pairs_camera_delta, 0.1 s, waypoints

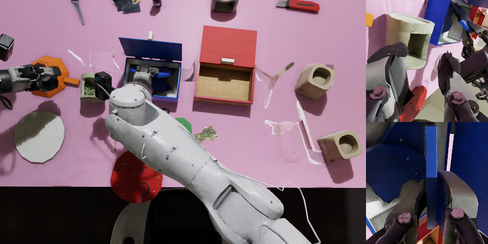R -97 -137 884, 8 -50 86, 9 -86 -50, 7. L -340 -125 840, 75 -22 62, 52 -37 -77, 25. Camera 925, 0 -17 -98

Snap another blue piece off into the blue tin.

R: position x=+0 y=+0 z=+0 rotation rx=+0.3 ry=-0.7 rz=-0.7 grip=-7 | L: position x=+0 y=-2 z=-1 rotation rx=+0.2 ry=+0.0 rz=+0.0 grip=+1
